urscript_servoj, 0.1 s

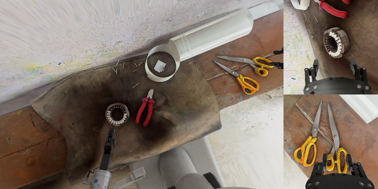R joints -13 62 -6 -65 16 0 56, 319 -505 124, 34 38 -86, 75 -67 0, 41. L joints -9 68 88 -110 33 32 16, 247 203 105, 68 -34 -65, -58 30 -76, 69. Camera 318 56 767, 7 -3 -100, -34 -94 0
servoj([-0.2227, 1.0836, -0.1110, -1.1287, 0.2838, 0.0061, 0.9777]) # right
rq_move(104) # right
servoj([-0.1582, 1.1823, 1.5312, -1.9114, 0.5808, 0.5536, 0.2788]) # left
rq_move(0) # left

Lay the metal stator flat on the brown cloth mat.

rq_move(102) # right
servoj([-0.1538, 1.2687, 1.5354, -2.0163, 0.5834, 0.5726, 0.2628]) # left
rq_move(1) # left
